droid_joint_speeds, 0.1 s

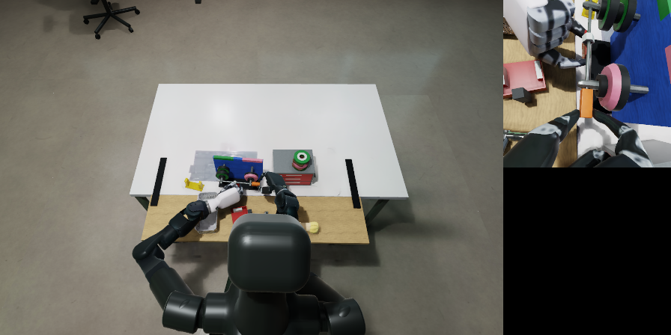R joints -45 16 -12 5 -80 15 52, 540 26 127, 20 57 -80, 97 -2 23, 13, tips 8 95 172, 9 130 185, -5 90 119, -23 94 124, -42 95 121. L joints -44 42 -49 8 119 -3 25, 544 134 95, 96 -3 -26, -4 -100 -1, 38, tips -14 105 165, -14 168 173, 1 110 113, 22 112 112, 38 116 113. Camera -89 12 1257, 53 4 -85, 4 -100 -1

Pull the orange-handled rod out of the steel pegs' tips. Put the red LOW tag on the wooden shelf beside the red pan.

[0.04, -0.08, -0.03, -0.08, 0.06, -0.03, 0.08, 1.00, 0.000, 0.000, 0.000, 0.000, 0.000, 0.000, 0.000, 0.000, 0.000, 0.000, 0.000, 0.000, 0.000, 0.000, 0.000, 0.00, -0.01, 0.00, 0.00, 0.00, 0.00, 0.01, 1.00, 0.000, 0.000, 0.000, 0.000, 0.000, 0.000, 0.000, 0.000, 0.000, 0.000, 0.000, 0.000, 0.000, 0.000, 0.000]
